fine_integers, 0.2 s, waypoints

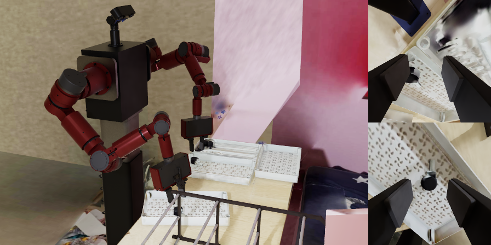R 466 -446 78, 20 1 -98, -43 -90 -10, 45. L 381 46 60, 2 -7 -100, 68 73 -4, 44. Camera 938 -1681 851, -32 88 -34, 94 34 0
46591,-44645,7786,-29934,6866,-2904,4524,38095,4563,5986,11280,28825,-862,4353

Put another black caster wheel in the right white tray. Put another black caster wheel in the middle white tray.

46593,-44625,7796,-29917,6870,-2905,4508,38419,7222,5668,12994,28336,-573,4250
